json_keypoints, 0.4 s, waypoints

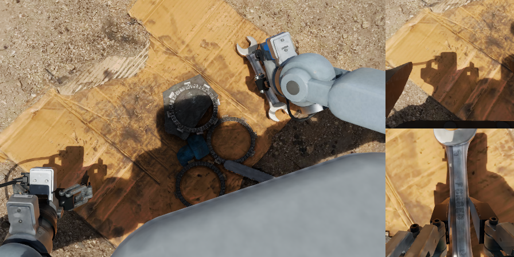R 402 -246 50, 34 3 -94, 8 -100 0, 23. L 306 235 194, 60 -21 -77, -33 -94 -1, 101. Camera 97 29 1208, 20 -7 -98, -31 -95 0
{"right": {"points": [361.8, -249.1, 163.2, 400.8, -224.4, 50.4, 404.1, -266.9, 50.3]}, "left": {"points": [234.0, 260.3, 286.9, 286.2, 178.2, 194.2, 326.5, 292.4, 194.8]}}

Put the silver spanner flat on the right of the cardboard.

{"right": {"points": [363.1, -252.0, 149.1, 403.3, -239.2, 36.3, 404.9, -259.1, 36.4]}, "left": {"points": [234.1, 260.3, 286.7, 286.5, 178.3, 194.0, 326.6, 292.4, 194.7]}}
